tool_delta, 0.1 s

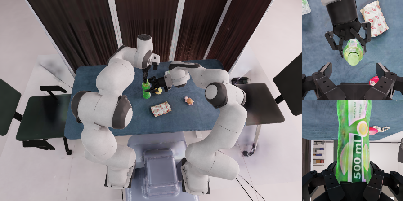R -40 1006 693, -95 26 -16, 16 0 -99, 59. L -35 879 693, -1 100 0, -7 -1 -100, 85. Camera 1162, 0 87 49, 100 0 0

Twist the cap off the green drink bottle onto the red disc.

R505500501500499500460 L501499506
